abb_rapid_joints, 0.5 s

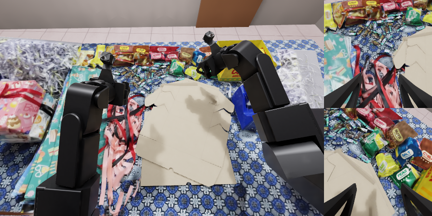R joints -31 16 15 -79 -24 29 66, 666 -151 132, 53 35 -77, 64 -76 9, 70. L joints 4 -5 -5 118 9 -4 -76, 522 167 167, 69 -15 -70, -21 -98 0, 59. Torso joints 32. Base. Camera 220 24 557, 50 0 -87, 0 -100 0
T_ROB_R: MoveAbsJ [-30.6,15.7,15.2,-78.9,-24.1,29.0,65.5], vmax, fine, tool0;
T_ROB_R: g_MoveTo 69.8;
T_ROB_L: MoveAbsJ [3.9,-5.2,-4.5,118.1,9.1,-3.9,-76.3], vmax, fine, tool0;
T_ROB_L: g_MoveTo 59.0;
Set_torso [31.7];
Set_base [0.0,0.0,0.0];

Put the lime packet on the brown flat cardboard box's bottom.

T_ROB_R: MoveAbsJ [-38.9,15.8,21.0,-62.5,-22.4,38.3,57.5], vmax, fine, tool0;
T_ROB_R: g_MoveTo 69.9;
T_ROB_L: g_MoveTo 59.5;
Set_base [-0.2,0.0,0.0];
